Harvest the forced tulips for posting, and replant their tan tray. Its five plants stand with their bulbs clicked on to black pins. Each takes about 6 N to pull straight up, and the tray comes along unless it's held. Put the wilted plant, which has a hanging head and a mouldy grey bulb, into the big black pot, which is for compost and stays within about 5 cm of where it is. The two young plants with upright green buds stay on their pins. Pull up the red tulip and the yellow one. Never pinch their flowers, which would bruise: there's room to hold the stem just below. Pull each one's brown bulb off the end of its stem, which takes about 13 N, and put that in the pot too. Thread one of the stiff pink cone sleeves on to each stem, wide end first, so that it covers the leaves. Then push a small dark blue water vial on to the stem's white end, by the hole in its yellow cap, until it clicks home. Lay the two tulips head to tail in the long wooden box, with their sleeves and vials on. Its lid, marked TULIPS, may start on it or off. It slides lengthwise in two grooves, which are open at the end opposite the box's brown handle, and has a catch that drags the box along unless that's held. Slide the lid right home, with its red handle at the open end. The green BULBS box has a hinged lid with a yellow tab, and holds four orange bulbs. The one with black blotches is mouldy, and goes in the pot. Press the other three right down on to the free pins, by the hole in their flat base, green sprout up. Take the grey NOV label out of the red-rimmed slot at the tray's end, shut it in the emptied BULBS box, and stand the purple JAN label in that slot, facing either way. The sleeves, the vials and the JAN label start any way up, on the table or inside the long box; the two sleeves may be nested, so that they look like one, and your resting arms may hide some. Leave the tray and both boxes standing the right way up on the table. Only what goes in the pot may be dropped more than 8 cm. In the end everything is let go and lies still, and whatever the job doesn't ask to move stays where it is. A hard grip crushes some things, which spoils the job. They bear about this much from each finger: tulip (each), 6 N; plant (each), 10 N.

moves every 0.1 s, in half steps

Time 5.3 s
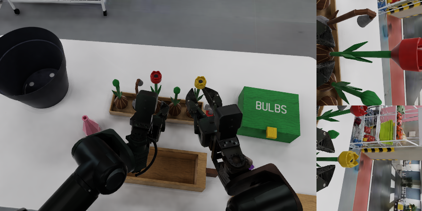C563 R524671351480529593598500521023e564653209 L497700355518558580598499478028e426654244

R500500500500500500483 L500510494
R500500500500500500487 L498508494
L498508494
L500510494
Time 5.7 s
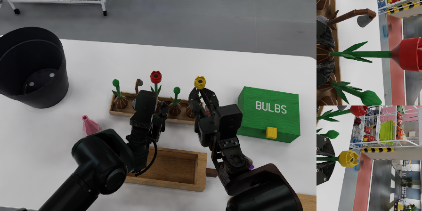C563 R524671351480529593598500521008e564653209 L497700355518558580598499478028e426654244

L500510494
L498508494
L498508494
L500510494
R500486500 L500510494
R500472500 L498508494
R501446502 L498508494
R501422504 L500510494
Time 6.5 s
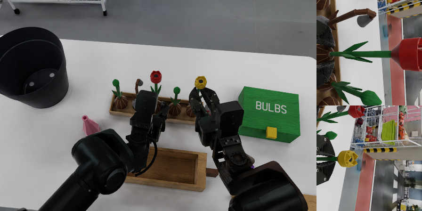C563 R524666350480531593598500521008e564653210 L497700355518558580598499478028e426654244

R500436506506500500500e514496516 L498510494
R501478502e513496506 L498508494
L498508494
L498510494
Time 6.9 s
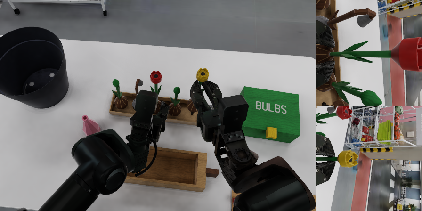C563 R524661351480530593598500521008e566653212 L497700355518558580598499478028e426654244

L498508494
L498508494
L498508494
L498508494
L498508494
L498508494
L498508494
L498508494
L498508494
L499502498497502503511
L500498500497502503511
L499494503500500500508
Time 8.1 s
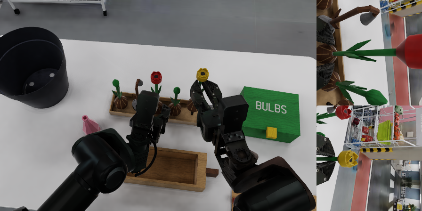C563 R524661351480529593598500521008e566653212 L497701354518560578597501477037e426654245

L500488506e491496510
L501474508e486494515
L501458510
L495452480
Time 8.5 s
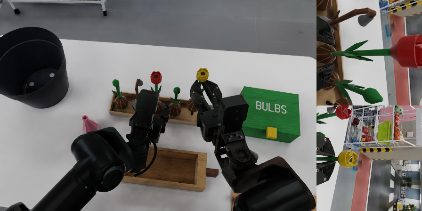C563 R524661351480529593598500521008e566653212 L497699353518560578597501477038e424653246

Re517496505 L487456451505502496500
R507482466e526490476 L483446438519518489500e400492450
R514466432 L482424441536534481500e360472443
R472452438498484501500 L481420439541540479521
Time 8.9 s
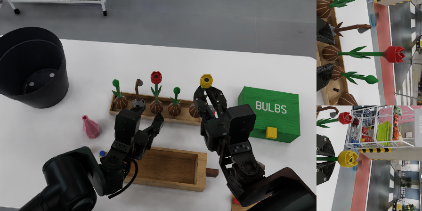C563 R524656343477530593597500524008e570651208 L493687341536544582592498461041e404650236

R431448460497466499500 L486422435539542478521
R407438483499458498500 L484422436540542480516
R401440494499458498500 L480422437540540480506
R392438495500456500500 L485456463523522488500
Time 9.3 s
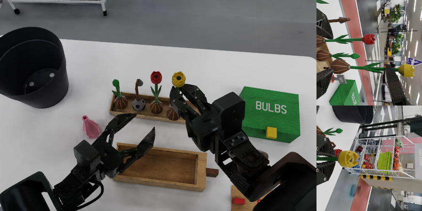C563 R504645338451532581586501551008e575650218 L490673328563516576577499436059e384640227

R394440494499454498500 L490486495508504497500
R442466499499474498500e491494565 L503484503
R487486505e489500518 L503482503
L503482503
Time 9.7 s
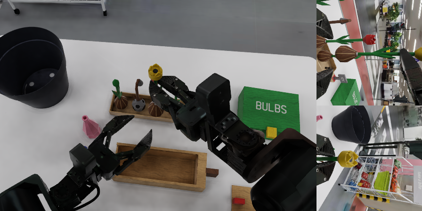C563 R494639338439533573577500564008e574648230 L489674328564516575576500435059e383639227

L504482505
L501486504
L501490504
L503494501
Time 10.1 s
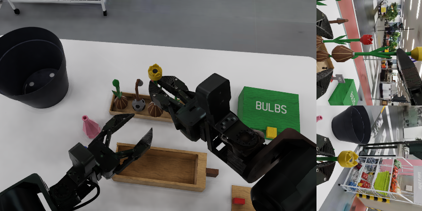C563 R494639338439532572577500564008e574648230 L490672328564514576576500435059e383639227

hold
hold
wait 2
L512504515
L522508528
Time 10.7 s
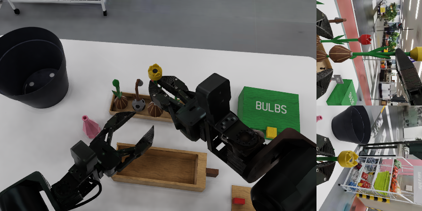C563 R494639338439532572577500564008e574648230 L491671329564514576576500435059e384640227

L524510528
L520510521
L516510516
L513508512
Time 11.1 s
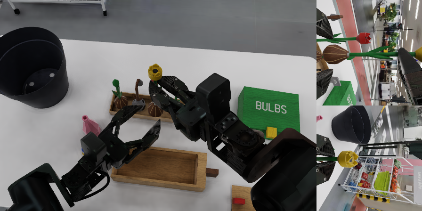C563 R494639338439533572577500564008e574648230 L495672335564513576576500436059e389643231

L509508507
L509508507
L509508507
L510506509
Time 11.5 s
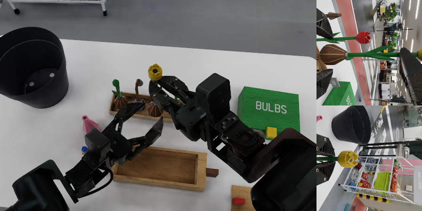C563 R494639338439533572577500564008e574648230 L497673337564513576577500436059e391644232

L511508509
L508508504
L502506499
L501506497
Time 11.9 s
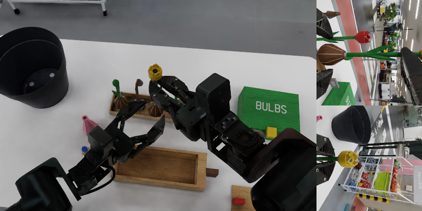C563 R494639338439533572577500564008e574648230 L498673338564513576577500436059e392645233

L501506497499500503460
L501506497499500503460
L501502497500500500460
L499502498500500500460
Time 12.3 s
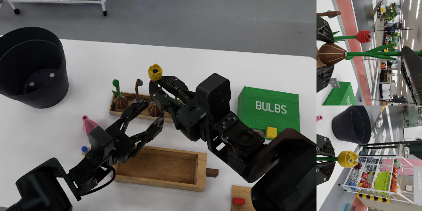C563 R494639338439533572577500564008e574648230 L498673338564514576576500436042e392645233

L499502498498500501460
L499502498498500501460
hold
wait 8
L500510500
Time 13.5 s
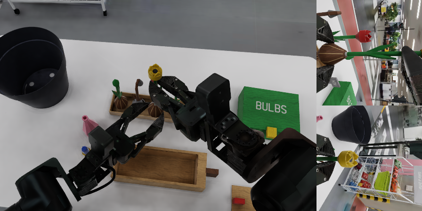C563 R494639338439533572577500564008e574648230 L498674338564514576576500436042e392645233

L500518500
L500522500
L501520497
R500496500 L499522498
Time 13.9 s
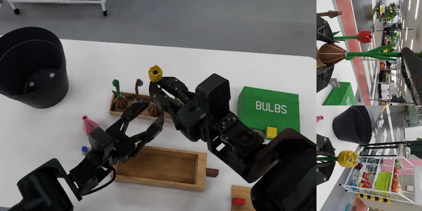C563 R494640337439533572577501564008e574648230 L498674338564513576577500436042e393646233

R500496500 L499526496
R498494501 L499530496
R499494503 L499534496
R499494503 L499534496
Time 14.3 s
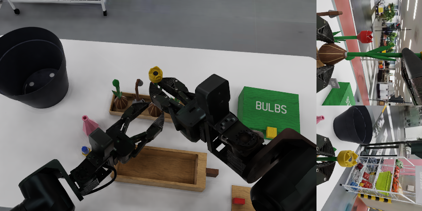C563 R494641337439534572577501564008e574648229 L498675338564511576577500436042e394646233

R498492501 L498532494496500506490
R498492501 L498530494496500506490
R498492501 L498530494495500504490
R498492501 L498530494495500504490
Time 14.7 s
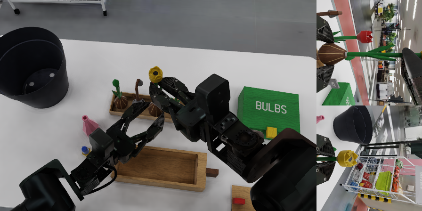C563 R494640337440534572577500564008e574648229 L498675339564511576577500436042e394646233

R498494501 L497532492496500506490
R500496500 L497532492496500506490
L497532492493500505490
L497534492493500505490
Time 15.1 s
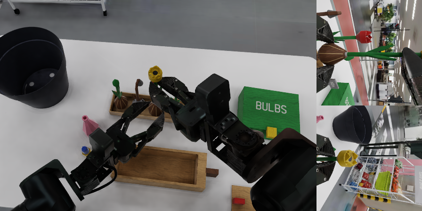C563 R494640337439533572577500564008e574648230 L498674339564510576577500436042e394646233

L497534492494500506490
L497534492494500506490
L497534492494500506490
L497536492494502506490
L497536492494502506490
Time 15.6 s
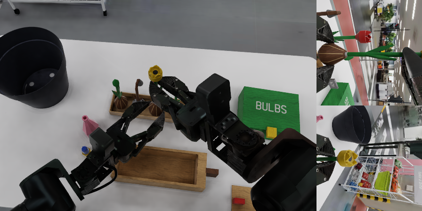C563 R494640338439533572577500564008e574648229 L499674339564510576577500436042e394646233

L495536491494500506490
L495536491494500506490
L495536491494500506490
L497536491493500505490
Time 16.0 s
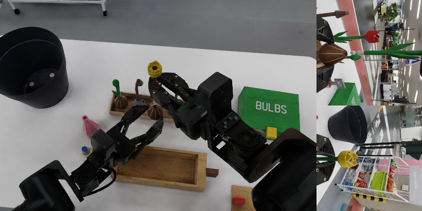C563 R493636338439530573577500564008e574648230 L498679338563514576577501436042e394646233

R501526497492500496500 L501504497
R501522497495500498500 L503496501
R502510499 L503496501
R502510499 L503496501
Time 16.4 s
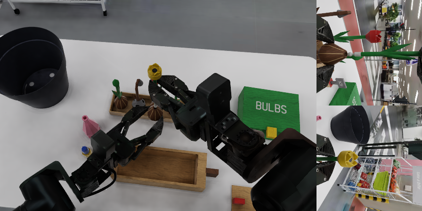C563 R493638338439532573577500564008e574648230 L498680337563515576577500436042e394646233

R502506499
R502504499
hold
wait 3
L500506500
